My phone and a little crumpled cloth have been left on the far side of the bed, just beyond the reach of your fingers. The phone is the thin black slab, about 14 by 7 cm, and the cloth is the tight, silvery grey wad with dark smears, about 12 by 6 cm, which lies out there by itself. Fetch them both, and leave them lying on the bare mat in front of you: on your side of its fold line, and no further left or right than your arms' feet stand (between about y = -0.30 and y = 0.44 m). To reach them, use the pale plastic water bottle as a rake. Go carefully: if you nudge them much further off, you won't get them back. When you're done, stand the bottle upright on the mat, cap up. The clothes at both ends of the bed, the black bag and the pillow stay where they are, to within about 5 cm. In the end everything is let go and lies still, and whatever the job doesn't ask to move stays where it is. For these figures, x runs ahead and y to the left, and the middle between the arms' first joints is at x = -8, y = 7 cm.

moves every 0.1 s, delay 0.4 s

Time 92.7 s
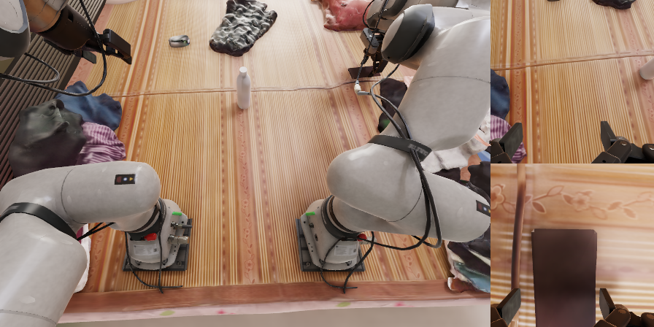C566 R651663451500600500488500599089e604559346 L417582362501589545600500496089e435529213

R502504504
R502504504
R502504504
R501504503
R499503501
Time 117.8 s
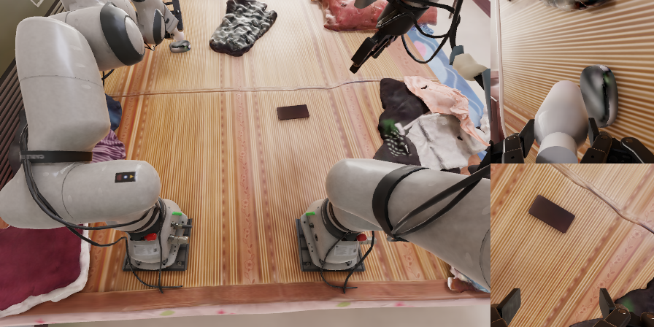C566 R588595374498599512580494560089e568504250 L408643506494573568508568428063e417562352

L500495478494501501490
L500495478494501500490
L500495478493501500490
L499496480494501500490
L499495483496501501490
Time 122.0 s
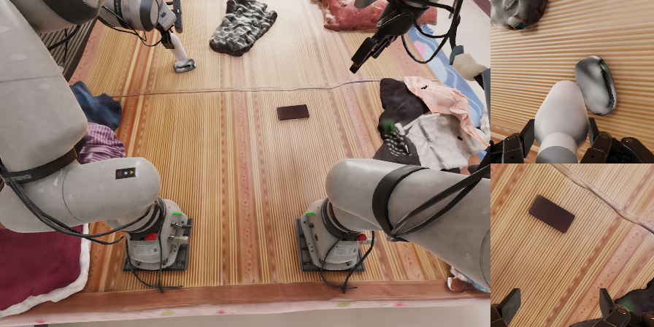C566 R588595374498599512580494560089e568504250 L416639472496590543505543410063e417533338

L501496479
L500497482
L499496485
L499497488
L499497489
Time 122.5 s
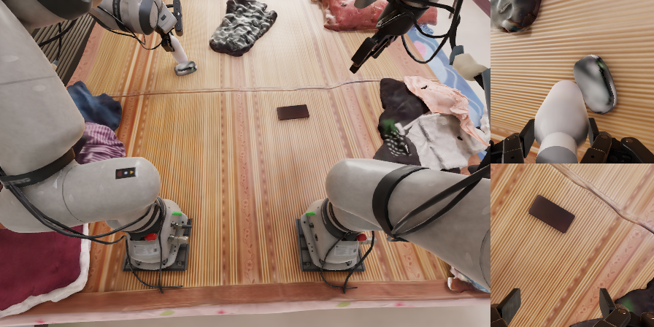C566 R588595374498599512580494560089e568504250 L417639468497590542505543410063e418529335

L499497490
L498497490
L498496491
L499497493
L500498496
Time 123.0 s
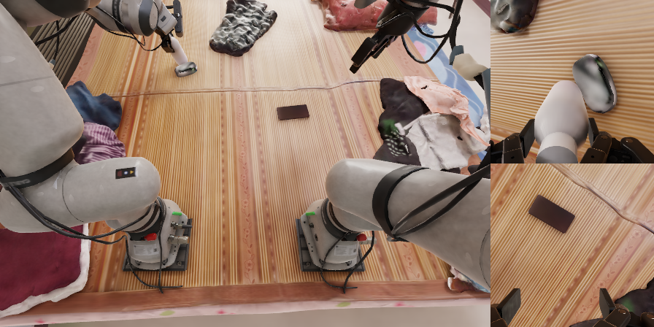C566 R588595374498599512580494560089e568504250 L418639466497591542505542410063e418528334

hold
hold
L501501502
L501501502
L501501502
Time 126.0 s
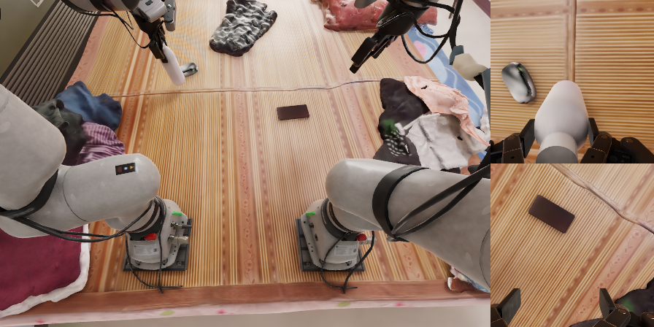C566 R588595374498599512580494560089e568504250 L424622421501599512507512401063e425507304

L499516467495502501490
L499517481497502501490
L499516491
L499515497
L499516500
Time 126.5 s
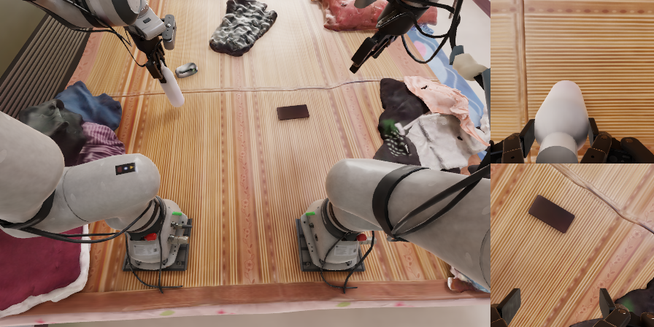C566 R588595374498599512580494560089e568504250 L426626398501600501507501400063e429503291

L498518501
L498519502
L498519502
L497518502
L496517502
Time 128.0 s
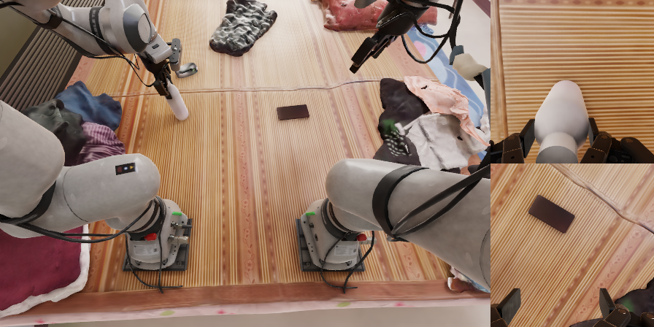C566 R588595374498599512580494560089e568504250 L427640394502600499506499400063e427505297

hold
hold
hold
hold
L500500501500500499526
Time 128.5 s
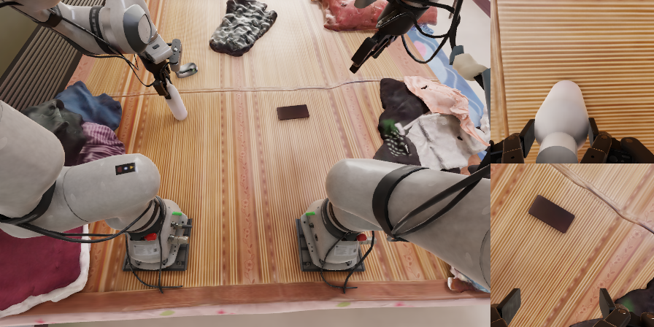C566 R588595374498599512580494560089e568504250 L426640394500600499505499400063e427505297

L500500501500500499526
L500500500500500499526
L501501499499500499518
L502503496499500499508
L502504495
L502504495
L502504495
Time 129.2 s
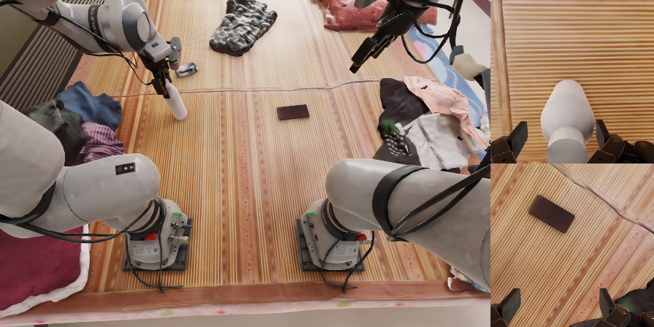C566 R588595374498599512580494560089e568504250 L426639395500600500506500400085e427505297

L502503496
L502503497
L502502498
hold
L501490500
L500480500
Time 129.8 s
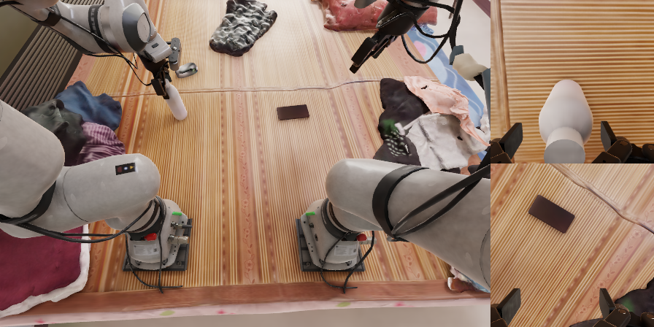C566 R588595374498599512580494560089e568504250 L426640394500600499506499400089e427505297

L500464501
L499449502
L499439502
L499435501
L499444514501497501500
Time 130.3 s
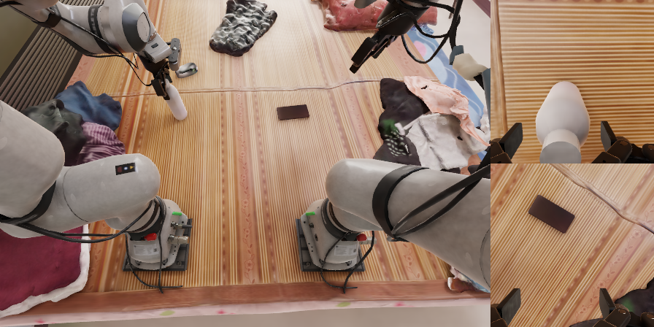C566 R588595374498599512580494560089e568504250 L426639394501600498506498400089e428504296

L499454527501495501500
L498478548500491501500
L498498565500487501500
L497511578499485501500
L495517587498484501500
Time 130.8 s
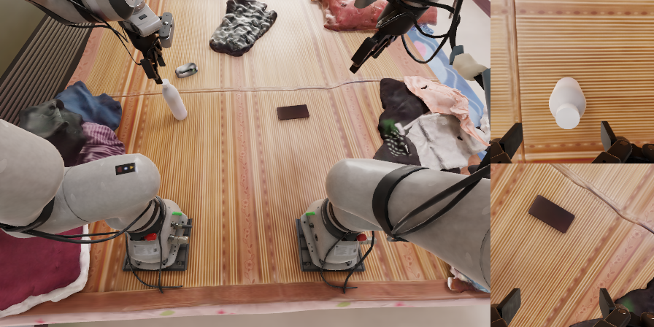C566 R588595374498599512580494560089e568504250 L426620396501600499506499400089e430503289

L495523590498483502500
L494527590498483502500
L493535586498483503500
L493542583498483503500
L493548579499483503500
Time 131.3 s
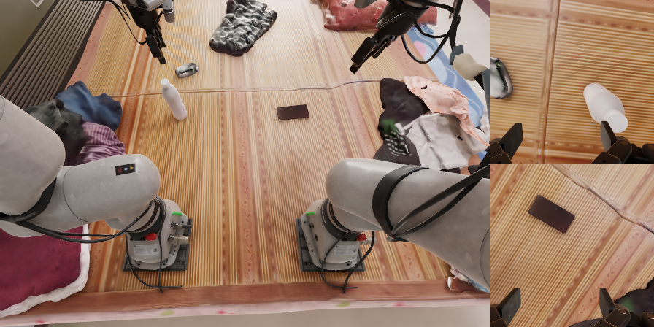C566 R588595374498599512580494560089e568504250 L427617416502600501521501402089e426507302

L493552577499483503500
L492553568500486503500
L492553562500489504500
L491548550500492504500
L492543542500495504500
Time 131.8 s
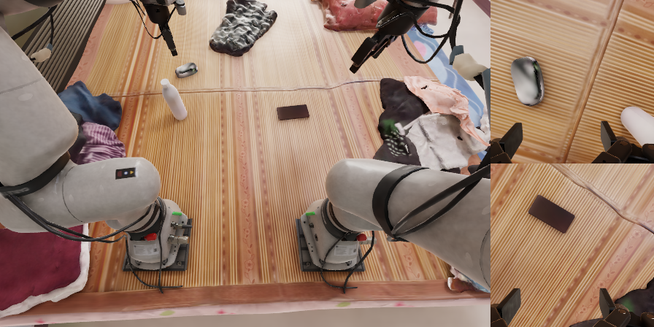C566 R588595374498599512580494560089e568504250 L427630442503600500539499408089e421522328

L492532532501496504500
L491524526501497504500
L491513519501497504500
L490505515501497504500
L491500511501497504500
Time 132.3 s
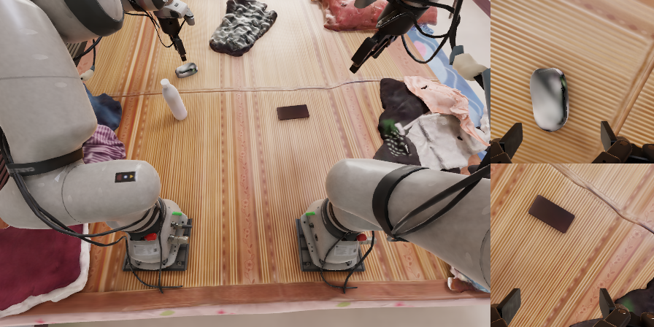C566 R588595374498599512580494560089e568504250 L427649458504600499547497412089e421542344

L491499509501498504500
L491499507500498504500
L491500506500498504500
L493501505500498503500
L496502504
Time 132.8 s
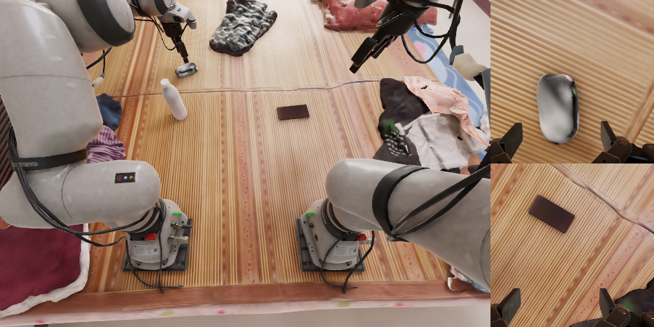C566 R588595374498599512580494560089e568504250 L427654462504600499548498412089e421549348

L498502502
hold
hold
hold
hold
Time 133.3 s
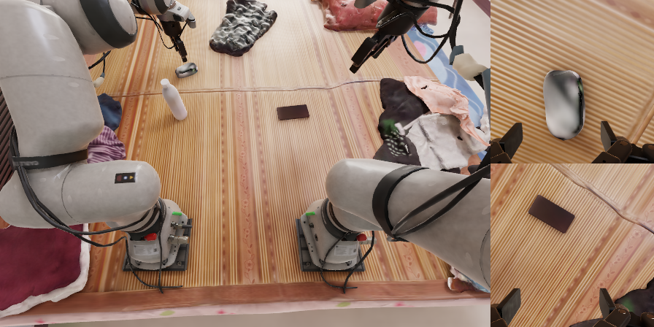C566 R588595374498599512580494560089e568504250 L425654463501600500549499413089e421550349

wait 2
L500507499
L500515498500499500500
L501525498
L501533499
L501535502
L501533504
L501526505503499500500
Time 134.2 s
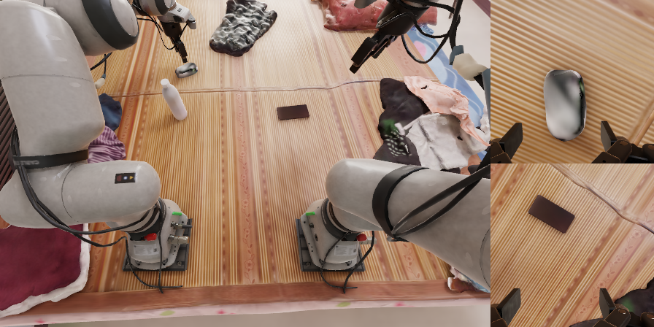C566 R588595374498599512580494560089e568504250 L425655463500600499550499413089e422552349

L500520506503499500500
L500516507503499500500
L500513507503500500500
L500512508503500500500
L501511508503500500500
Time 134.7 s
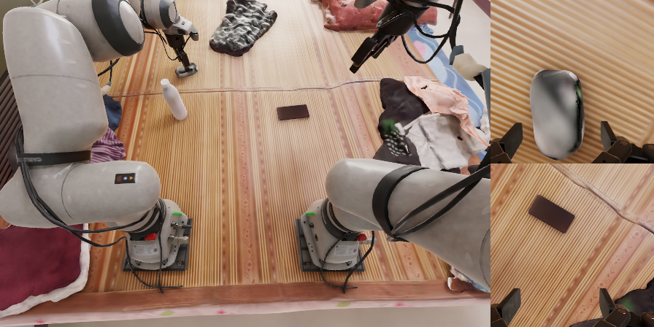C566 R588595374498599512580494560089e568504250 L425667462500600497551497414089e422556351

L501511508503500500500
L501511508503500500500
L500511508504500500500
L500508508504500500500
L500506507503500500500
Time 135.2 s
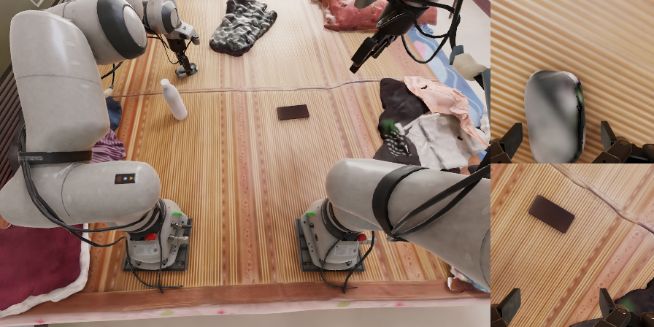C566 R588595374498599512580494560089e568504250 L425671461500600497551497414089e422558352

L500504506
L500502506
L500502506
L500502506
L500502505
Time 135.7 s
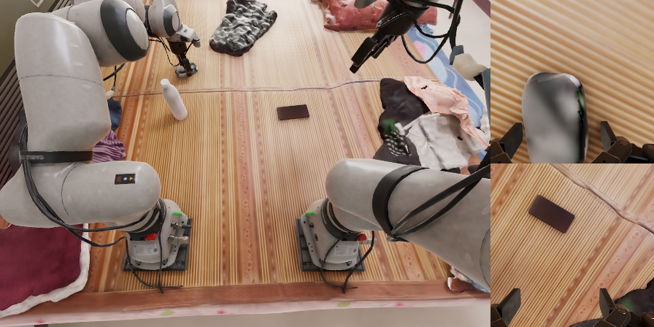C566 R588595374498599512580494560089e568504250 L425673462500600497551498414089e422560352

L500502504
L500502502
hold
hold
hold
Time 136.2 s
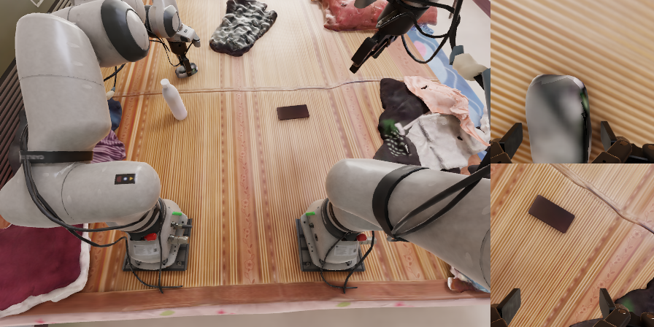C566 R588595374498599512580494560089e568504250 L425674463500600499550499414089e422560352

hold
L500499500500500500460
L500499499500500500460
L500500499500500500460
L500500499500500500460
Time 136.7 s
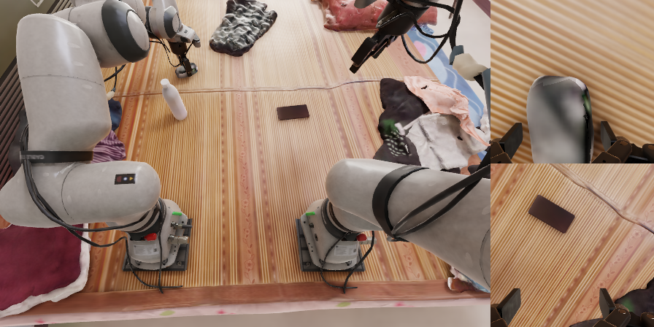C566 R588595374498599512580494560089e568504250 L425674463500600500551500414089e422561353

L500500499500500500460
L500500499500500500460
L500500499500500500460
L500500499500500500460
hold
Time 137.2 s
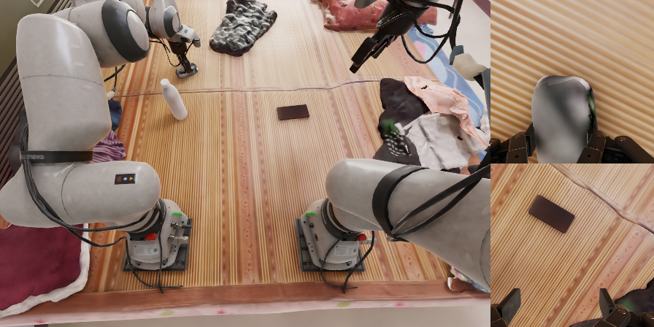C566 R588595374498599512580494560089e568504250 L425674464500600500551500414055e422561353

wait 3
L501491497
L502482496
L504467494
L506453490
L514445480
L520442469
L533455452496500499490
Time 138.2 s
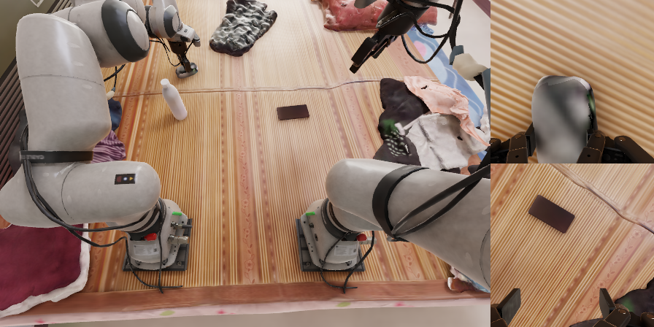C566 R588595374498599512580494560089e568504250 L425673464500600501551501414054e422559352

L543469439496500499490
L551484429496500499490
L553493426497500499490
L553497425
L551497426
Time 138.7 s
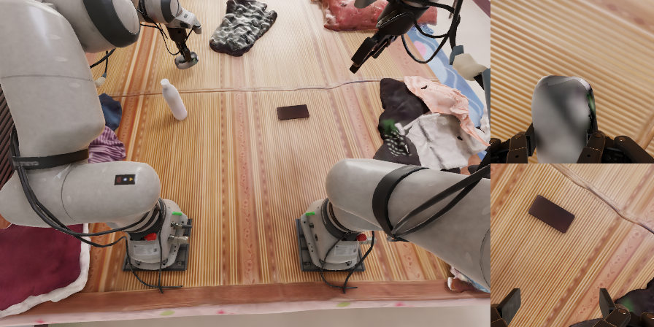C566 R588595374498599512580494560089e568504250 L431657461499600503551503414054e424547347

L549495428
L548494429
L548493431
L548493432
L548493433
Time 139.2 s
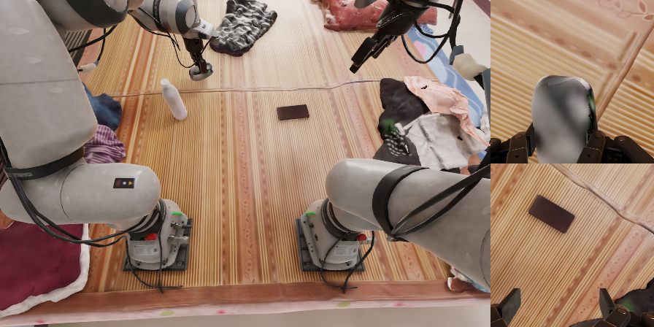C566 R588595374498599512580494560089e568504250 L451657440499600500551500414054e430532338

L547493434
L544494438
L542495441
L533503452
L526511461
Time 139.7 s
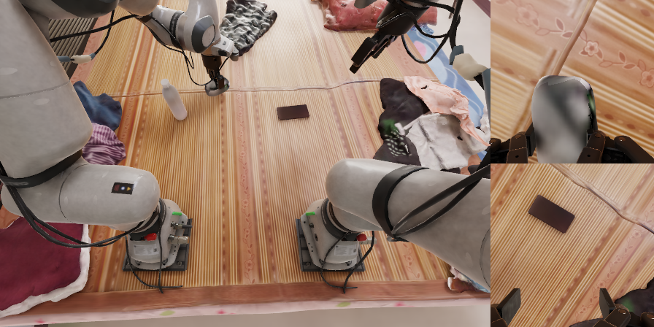C566 R588595374498599512580494560089e568504250 L471658417500600499551499414054e436522328

L514516475
L507519485
L502520494
L500521499
L501522501
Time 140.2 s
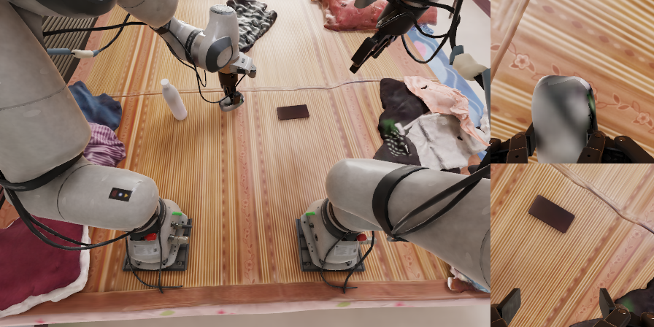C566 R588595374498599512580494560089e568504250 L486662399500600499551499414054e442518323

L502522502
L503520502
L503518503
L504512504
L504506505
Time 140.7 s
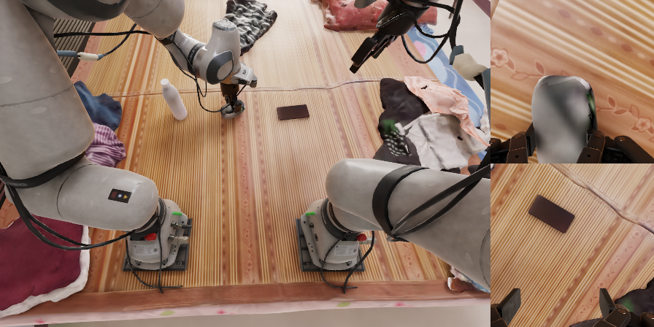C566 R588595374498599512580494560089e568504250 L487669396500600499551500414054e443521325

L504502506
L504502506
L504502506
L503502505
L502502503
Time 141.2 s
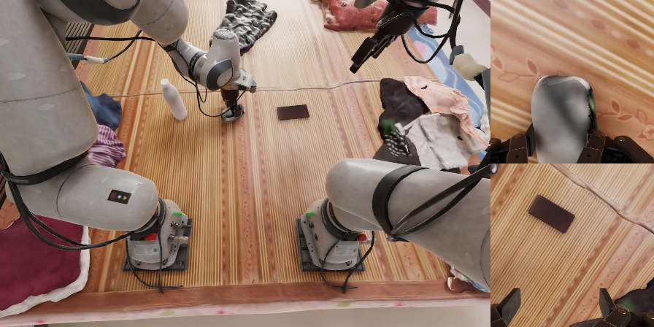C566 R588595374498599512580494560089e568504250 L487674395500600499551500414054e444523328

L501502501
hold
L499502499
L499501499
L499501499
L499501499
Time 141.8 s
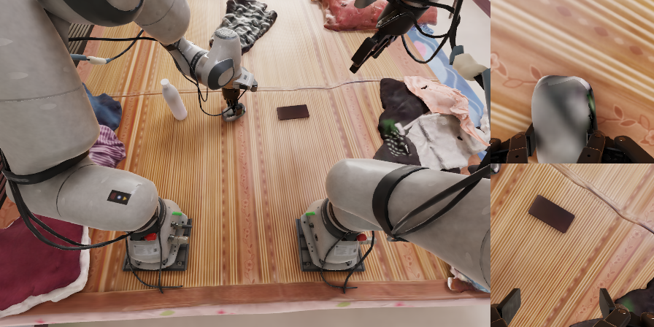C566 R588595374498599512580494560089e568504250 L488674397500600500551500414054e444524328

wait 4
L499501499500500500535
L499501499500500500535
L499501499500500500535
L500499500500500500527
L501496502501500500517
L501494502501500500507
L501494501
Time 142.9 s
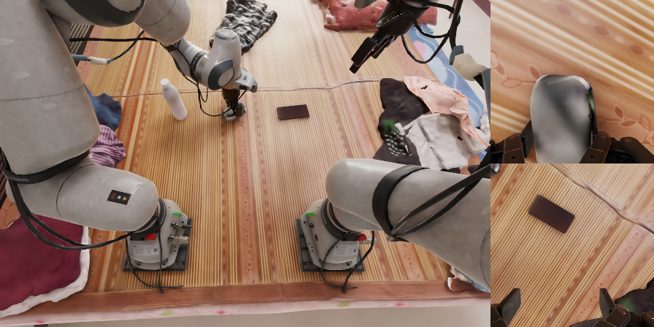C566 R588595374498599512580494560089e568504250 L487675396500600500551500414067e444524329

L500495499
L499496499
L498496498
L498496498
L498497498
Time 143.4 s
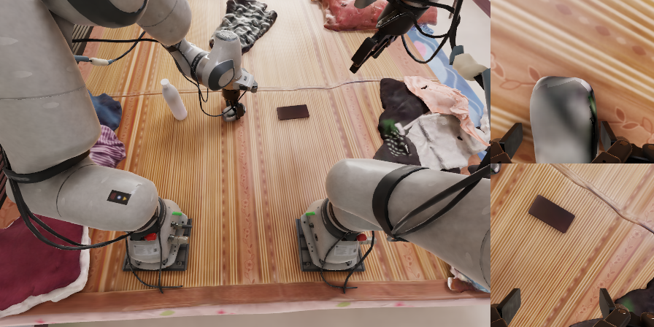C566 R588595374498599512580494560089e568504250 L488676397500600500551500414089e445525329

L498498497
L498490496
L498482496
L498464496
L499450495
L500441493
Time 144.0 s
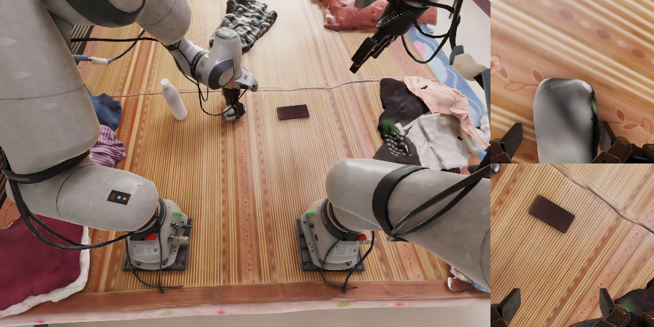C566 R588595374498599512580494560089e568504250 L488675397500600500551500414089e444524328

L500438492
L499446491498501498500
L498455491497501497500
L499468491497501497500
L500478491497501497500
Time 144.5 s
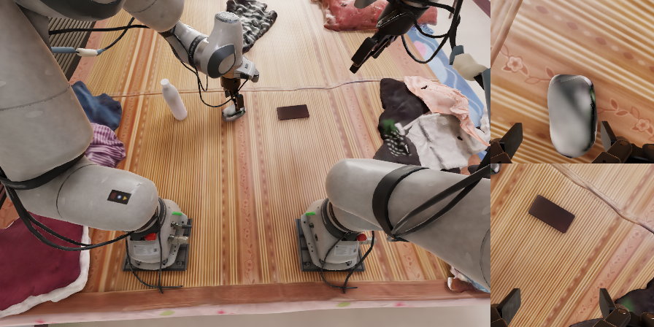C566 R588595374498599512580494560089e568504250 L488661399498600502551503414089e443518321

L501489492497501497500
L503496493497502497500
L503500494497502497500
L503502494497502497500
L503502495497501497500
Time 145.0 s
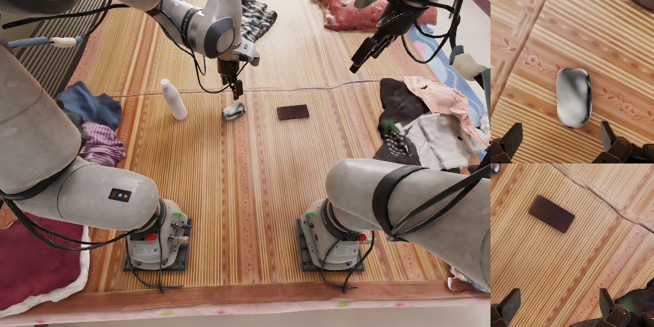C566 R588595374498599512580494560089e568504250 L487645398498600503552503415089e441511311

L503501496497501497500
L502501497497501498500
L502500498
hold
L502500501
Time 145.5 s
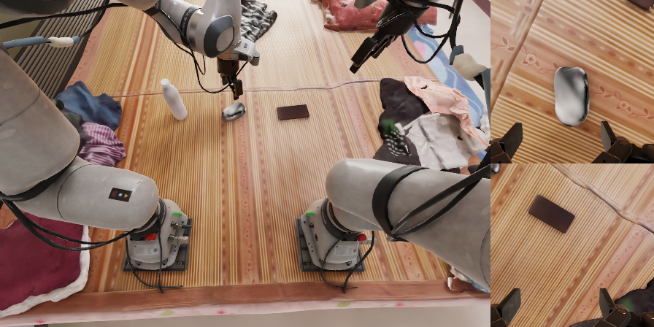C566 R588595374498599512580494560089e568504250 L487645397498600502552503414089e440511310

L502500502
L501500502
L501500502
L501500503
L501500503
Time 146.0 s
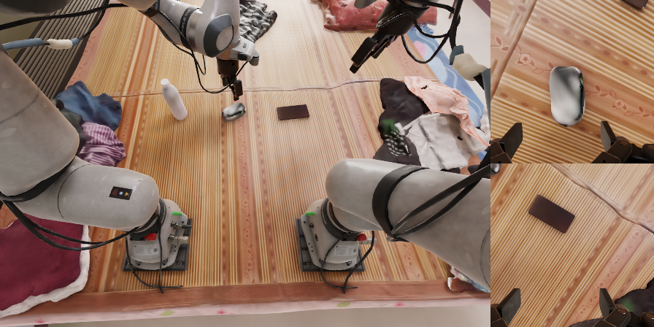C566 R588595374498599512580494560089e568504250 L487645396500600500551500414089e440511310

L501500502
L501501501
L500502501
L500502501
L500502501
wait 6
